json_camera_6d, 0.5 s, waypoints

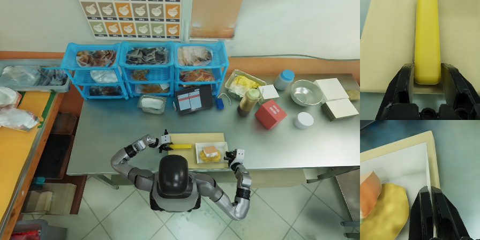R 270 187 1109, -22 -47 85, 94 13 32, 2. L -49 155 1140, 75 29 60, 3 88 -48, 27. Camera 1124, 2 -47 -88
{"right": {"position": [0.270, 0.187, 1.109], "rotation": [0.262, -0.873, -0.412, 0.939, 0.131, 0.319], "gripper": 0.002}, "left": {"position": [-0.049, 0.155, 1.140], "rotation": [0.663, -0.375, -0.648, 0.033, 0.879, -0.475], "gripper": 0.027}}

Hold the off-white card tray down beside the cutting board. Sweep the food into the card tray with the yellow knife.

{"right": {"position": [0.275, 0.187, 1.114], "rotation": [0.262, -0.862, -0.433, 0.943, 0.133, 0.306], "gripper": 0.000}, "left": {"position": [-0.050, 0.154, 1.140], "rotation": [0.664, -0.376, -0.646, 0.038, 0.880, -0.473], "gripper": 0.000}}
